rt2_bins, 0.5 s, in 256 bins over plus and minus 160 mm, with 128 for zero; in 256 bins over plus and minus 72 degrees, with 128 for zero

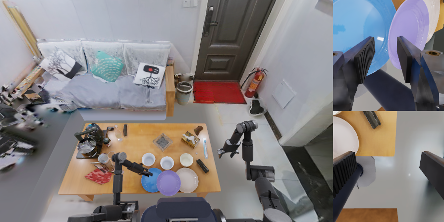R 453 -386 368, -4 -2 -100, 2 -100 2, 75. L 423 166 126, -9 -66 -75, -7 -75 66, 29. Camera -50 61 1423, 67 -3 -74, -2 -100 2

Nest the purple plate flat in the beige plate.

0 128 128 128 128 128 128 1 123 113 118 123 125 123 158
